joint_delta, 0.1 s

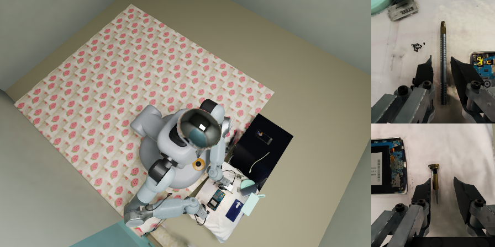R joints -63 38 -9 112 84 -29 49, 350 -245 272, 40 3 -91, -4 -100 -5, 26. L joints 47 -72 32 -96 -69 21 -69, 398 3 260, 54 0 -84, 0 -100 -1, 20. Camera 138 -197 1836, -20 25 -95, 79 61 0

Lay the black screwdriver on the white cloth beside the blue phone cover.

R491447566494648530508516 L512541497438500505492517
